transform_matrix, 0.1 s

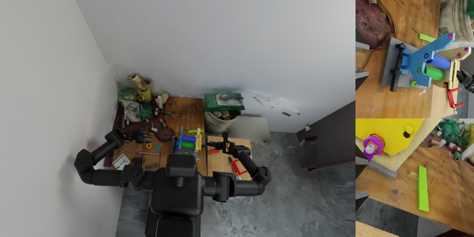R 398 -256 87, 33 74 -59, 45 -67 -58, 37. L 339 251 221, 15 -76 -63, -98 -20 0, 30. Camera -85 14 1424, 47 2 -88, 9 -100 2
right matrix: 0.826 0.454 0.334 0.398 0.073 -0.673 0.736 -0.256 0.559 -0.584 -0.589 0.087; gripper: 0.037
left matrix: 0.125 -0.980 0.153 0.339 -0.616 -0.197 -0.763 0.251 0.778 0.001 -0.628 0.221; gripper: 0.030

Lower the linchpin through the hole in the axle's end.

right matrix: 0.888 0.306 0.344 0.399 -0.021 -0.720 0.694 -0.268 0.460 -0.623 -0.632 0.084; gripper: 0.036
left matrix: 0.124 -0.980 0.153 0.339 -0.615 -0.197 -0.763 0.251 0.779 0.000 -0.628 0.221
